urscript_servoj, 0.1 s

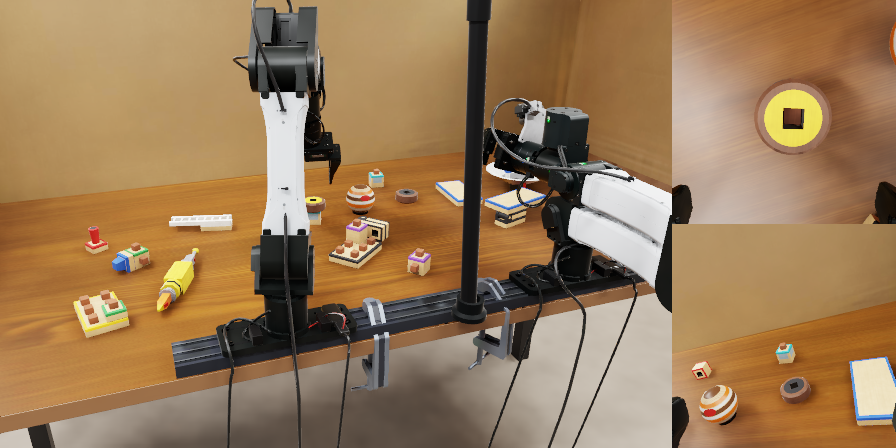R joints -3 1 1 -1 -9 17, 243 -231 190, 99 12 -4, 10 -95 -31, 95. L joints -20 110 87 -52 0 -4, 391 99 112, 25 -10 -96, -29 -96 2, 86. Camera -722 420 517, 87 -30 -40, -33 -95 -1
servoj([-0.0457, 0.0235, 0.0212, -0.0235, -0.1554, 0.2907]) # right
rq_move(1) # right
servoj([-0.3501, 1.9132, 1.5245, -0.9157, -0.0084, -0.0774]) # left
rq_move(27) # left

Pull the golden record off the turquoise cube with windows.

servoj([-0.3642, 1.9581, 1.5847, -0.9405, -0.0210, -0.0619]) # left
rq_move(28) # left
